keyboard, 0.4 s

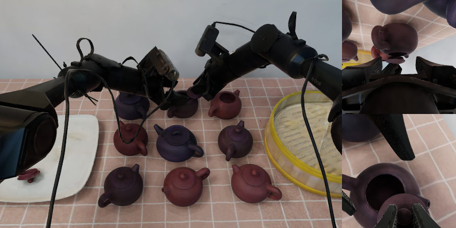R 59 473 537, -59 75 30, 37 -8 93, 12. L 11 481 531, 78 53 32, -37 -1 93, 61. Camera 554, -1 73 69, 100 1 0

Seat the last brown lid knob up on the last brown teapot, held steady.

R> a6 f2 s1 x5 L> d3 f17 s1
